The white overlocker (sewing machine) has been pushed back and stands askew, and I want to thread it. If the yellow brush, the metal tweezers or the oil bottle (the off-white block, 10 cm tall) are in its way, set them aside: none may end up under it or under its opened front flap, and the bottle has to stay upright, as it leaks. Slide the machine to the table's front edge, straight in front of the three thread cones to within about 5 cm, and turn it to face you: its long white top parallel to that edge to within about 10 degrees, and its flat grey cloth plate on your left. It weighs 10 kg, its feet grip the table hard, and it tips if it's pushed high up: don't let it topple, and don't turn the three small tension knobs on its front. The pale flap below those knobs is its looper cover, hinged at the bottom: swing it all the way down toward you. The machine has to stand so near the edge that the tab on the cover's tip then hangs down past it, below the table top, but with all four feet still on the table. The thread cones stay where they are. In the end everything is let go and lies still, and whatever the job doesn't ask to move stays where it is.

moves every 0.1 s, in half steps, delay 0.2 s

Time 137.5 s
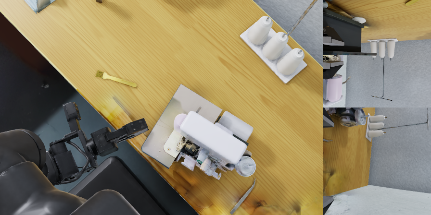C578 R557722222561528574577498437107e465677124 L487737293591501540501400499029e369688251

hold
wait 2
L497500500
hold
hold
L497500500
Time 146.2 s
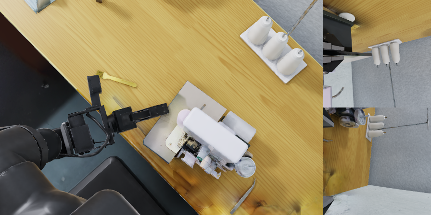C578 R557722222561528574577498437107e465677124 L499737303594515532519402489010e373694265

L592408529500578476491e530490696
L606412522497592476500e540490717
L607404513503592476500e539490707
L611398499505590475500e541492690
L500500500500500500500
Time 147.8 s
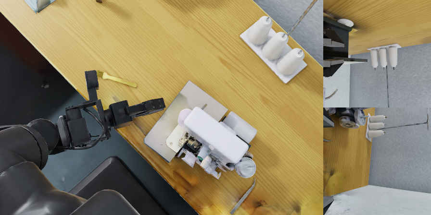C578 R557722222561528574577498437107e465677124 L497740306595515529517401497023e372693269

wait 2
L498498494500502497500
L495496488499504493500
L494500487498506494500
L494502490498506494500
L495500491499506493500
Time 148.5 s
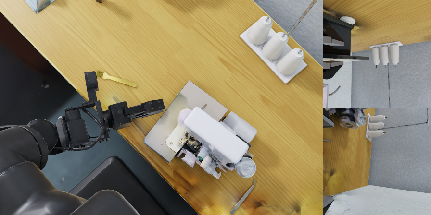C578 R557722222561528574577498437107e465677124 L497739305595512527513401497029e372692269

L493502492
L495502494499504496500
L495500491499504496500
L496500493499504496500
L496498490498506494500
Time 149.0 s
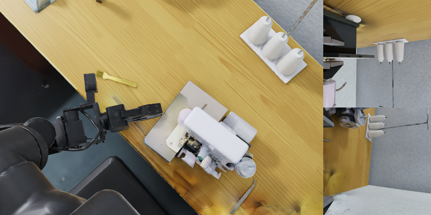C578 R557722222561528574577498437107e465677124 L496738302597507522507400498029e371691270

L495500491499504496500
L496500493499504496500
L495500491499504496500
L495500491499504496500
L498500491499504496500
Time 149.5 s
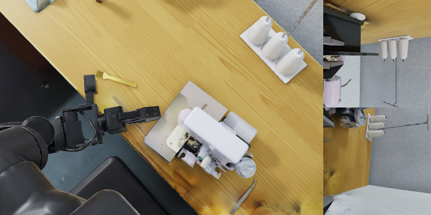C578 R557722222561528574577498437107e465677124 L495737300598502518502400498029e371691271

L499504496
hold
hold
hold
hold
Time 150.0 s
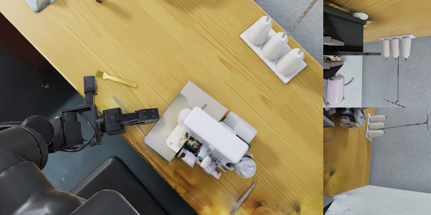C578 R557722222561528574577498437107e465677124 L495738299599500516500400499029e371691272

L503500500
L507500502
L510500502
L511500501
L511500501
L510500502498502501500
L510500502
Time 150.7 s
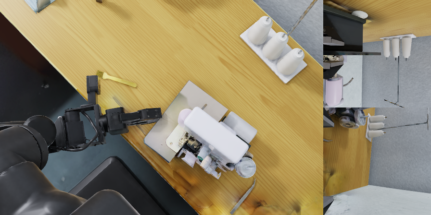C578 R557722222561528574577498437107e465677124 L497737299599500516500400499029e372692272

L510500502
L510500502
L510500502
L510500502
L506502500
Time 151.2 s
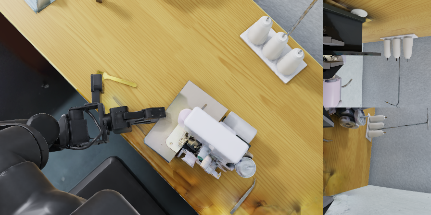C578 R557722222561528574577498437107e465677124 L499737300599500515500400499029e373693273

L503502500499500498471
L502500499499500498471
L500500500500500500483
L500500500500500500493
L500500500500500500493
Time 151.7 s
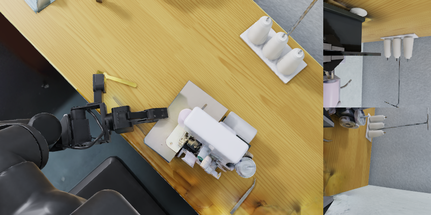C578 R557722222561528574577498437107e465677124 L500738300599500515500400500008e374694273

L500500500500500500493
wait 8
L503494497
L505488496500500497493
L508484493500502494493
L509478492499502493493
L511474491501504492493
L514468488502504490493
L512468489501504492493
L512470489501504492493
L512470489501504492493
L512468489501504492493
L512468489501504492493
L512470489499504490493
L512470489499502490493
L512468489502502490493
L514466488502504490493
L514464488501504489493
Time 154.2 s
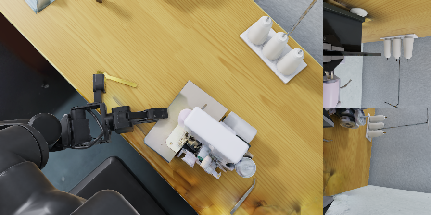C578 R557722222561528574577498437107e465677124 L500738300599500515500400500008e374694273

L515462487501504489493
L517460486501504489493
L515458484501504489493
L517456483501506489493
L517454483502506487493
L518452481502506487493
L518452481502506487493
L517452483502506487493
L517454483502506487493
L517454483501506486493
L517454483501506486493
L517454483501506486493
L517454483501506486493
L517454483501506486493
L518452481502506487493
L518450481504506489493
L521450482502506490493
L521450482502506490493
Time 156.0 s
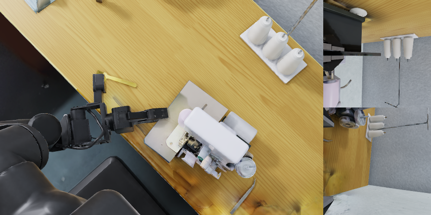C578 R557722222561528574577498437107e465677124 L500737300599501515501400499008e374694273

L520452483504504489493
L520454483502504487493
L518454484501504489493
L518454484501506489493
L518454484501506486493
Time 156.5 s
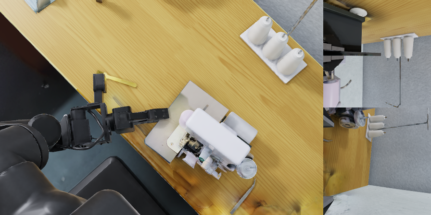C578 R557722222561528574577498437107e465677124 L500737299599502515502400498008e373694273

L518454484501506486493
L518454484501506486492
L518454484501506486493
L517454483502506487493
L518452481504506489492
L518452481502506490493
L518452481502506490492
L518454481502504490492
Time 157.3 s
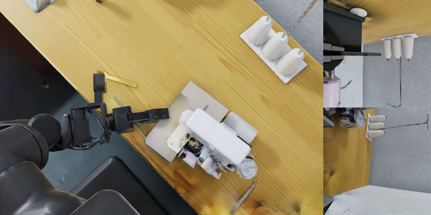C578 R557722222561528574577498437107e465677124 L501737299599503515503400498008e373693273

L517456483501504489492
L517456483499506487492
L517456483499506487492
L517456483502506487492
L517456483502506487492
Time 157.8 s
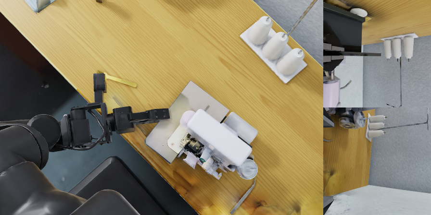C578 R557722222561528574577498437107e465677124 L501736299599504515504400497009e373693273

L517456483502506487492
L517456483502506487492
L517456483502504487492
L517454483504504489492
L520452483502504490492
L520450483502506490492
L518452484501506489492
L517456486502504487492
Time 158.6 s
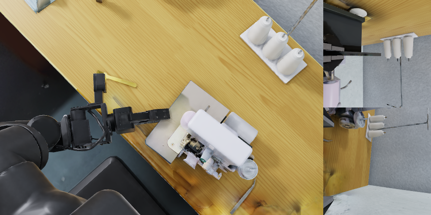C578 R557722222561528574577498437107e465677124 L501736299599505516505400496009e373693273

L517456486502504487492
L517456486501504489492
L517456486501504489492
L517456486501504489492
L517456486502506487492
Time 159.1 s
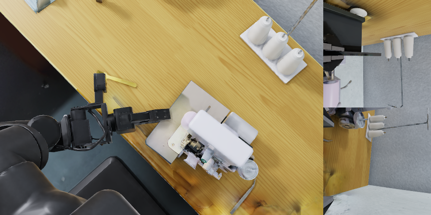C578 R557722222561528574577498437107e465677124 L501735299599505515506400496009e373693273

L517456486502506487492
L518456484501506489492
L517454483501504489492
L518454481502506490492
L518454481502506490492
L520454480502506490492
L518454479502506490492
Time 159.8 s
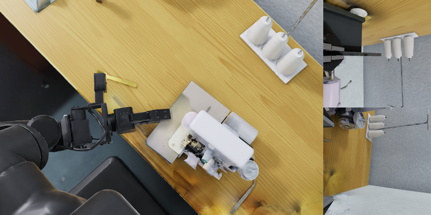C578 R557722222561528574577498437107e465677124 L501735298599506515507400495009e373693273

L517456480502506490492
L515458481501506489492
L515460481501506489492
L515460481501506489492
L515460481501506489492
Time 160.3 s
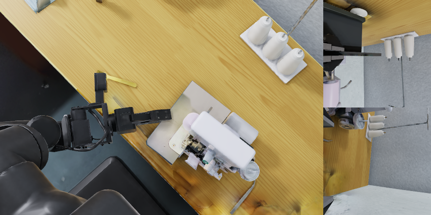C578 R557722222561528574577498437107e465677124 L502734298599507515508400495009e372693273

L515460481501506489492
L515460481501506489492
L515460481501506489492
L517458480502504490492
L517456480503504492492
L518456479502506490492
L518456479502506490492
L517458480502506490492
L517458480502506490492
L515460481499506490492
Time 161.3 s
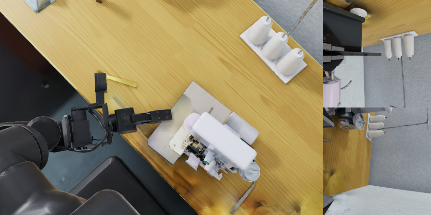C578 R557722222561528574577498437107e465677124 L502734298598508516509401493009e372692273

L515460481499506490492
L515460481501506489492
L515460481501506489492
L515460481501506489492
L515460481501506489492
L517460480502506490492
L517458480503504492492
L518458479502504493492
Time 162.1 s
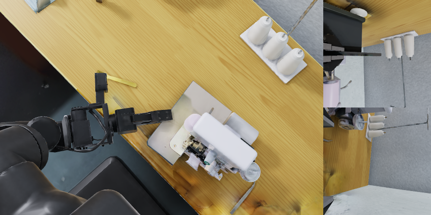C578 R557722222561528574577498437107e465677124 L502733298598508516509401493009e372692273

L517458480502504493492
L515460481501506492492
L515464481499506490492
L514464483501506489492
L514464483502506490492
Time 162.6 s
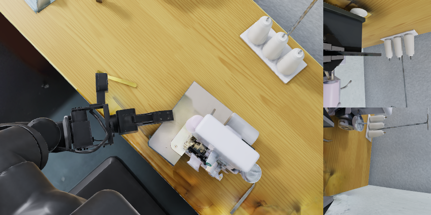C578 R557722222561528574577498437107e465677124 L503732297598510516511401492009e372692272

L514464483502506490492
L514464483501506489492
L514464483501506489492
L514464483499506490492
L515462484501506492492
L517462486502506490492
L516462488502506490492
L518462490502506490492
L518462490502506490492
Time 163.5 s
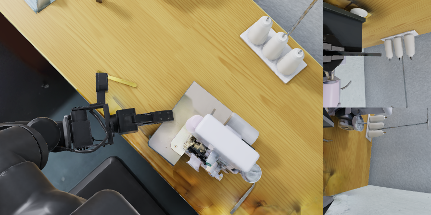C578 R557722222561528574577498437107e465677124 L503732297598510516512401492009e372692273

L518462493502506490492
L519460494502506490492
L519460497502504490492
L517460498504504489492
L500500500500500500491
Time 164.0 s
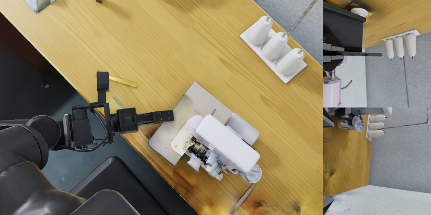C578 R557722222561528574577498437107e465677124 L503733297598511514513401492009e372692274

L500500500500500500489
L498502501500500500489
L497498500500500500489
hold
L497498500500500500516
L497498500500500500516
L500500500500500500513
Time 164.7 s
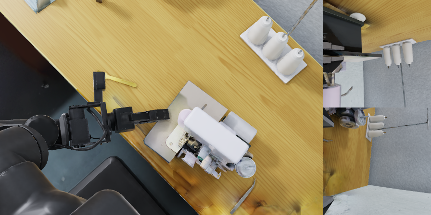C578 R557722222561528574577498437107e465677124 L500738299598515516517402493013e372691274

L500498500
hold
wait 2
L493500495499494496500
L486500491499490493500
L485504486496490493500
